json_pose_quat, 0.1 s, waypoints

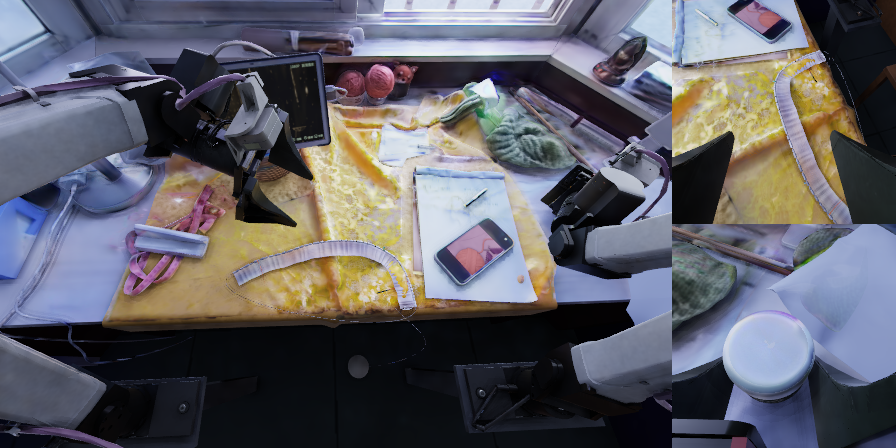R 354 -542 34, 63 -72 -29, -75 -66 4, 63. L 292 47 171, -27 -90 -33, -96 28 1, 87. Camera 55 4 547, 44 -3 -90, -4 -100 2
{"right": {"position": [0.354, -0.542, 0.034], "rotation": [0.259, 0.736, -0.317, 0.539], "gripper": 0.063}, "left": {"position": [0.292, 0.047, 0.171], "rotation": [0.467, 0.492, -0.650, 0.342], "gripper": 0.087}}

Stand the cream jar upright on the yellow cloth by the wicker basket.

{"right": {"position": [0.342, -0.513, 0.061], "rotation": [0.233, 0.746, -0.279, 0.558], "gripper": 0.022}, "left": {"rotation": [0.469, 0.491, -0.650, 0.342]}}
